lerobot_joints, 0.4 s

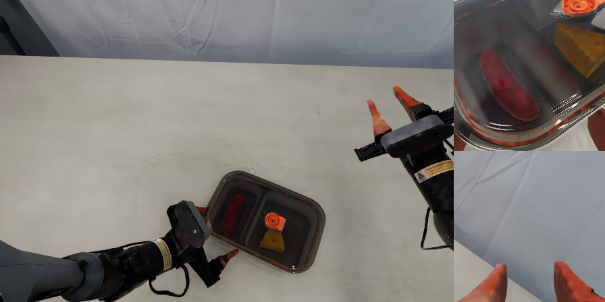R joints -7 90 -30 -29 -59 -14, 409 -253 247, 96 30 1, 25 -82 51, 38. L joints -47 104 -19 12 -46 -4, 226 27 38, 47 -67 -57, -82 -57 0, 94. Camera 64 2 648, 50 2 -86, 5 -100 0
{"right_j1.pos": -6.7, "right_j2.pos": 90.3, "right_j3.pos": -30.2, "right_j4.pos": -28.5, "right_j5.pos": -58.9, "right_j6.pos": -13.5, "right_grip.pos": 38, "left_j1.pos": -46.8, "left_j2.pos": 103.9, "left_j3.pos": -18.7, "left_j4.pos": 12.0, "left_j5.pos": -45.8, "left_j6.pos": -4.4, "left_grip.pos": 94}

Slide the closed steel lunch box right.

{"right_j1.pos": -6.7, "right_j2.pos": 90.3, "right_j3.pos": -30.2, "right_j4.pos": -28.5, "right_j5.pos": -58.9, "right_j6.pos": -13.5, "right_grip.pos": 39, "left_j1.pos": -55.0, "left_j2.pos": 109.8, "left_j3.pos": -34.6, "left_j4.pos": 3.6, "left_j5.pos": -37.1, "left_j6.pos": -3.1, "left_grip.pos": 95}
